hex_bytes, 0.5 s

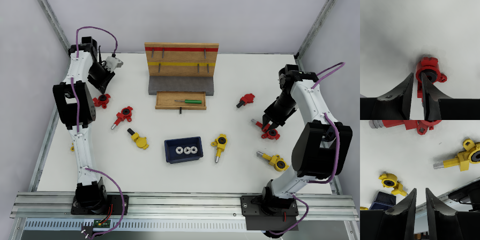R 325 814 433, -1 100 -1, 66 0 -75, 14. L -348 891 664, 14 97 18, 75 1 -66, 14. Camera 938, 0 87 50, 100 0 0

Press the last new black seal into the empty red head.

800800800800800800DBC8047F98058057B580CDA2
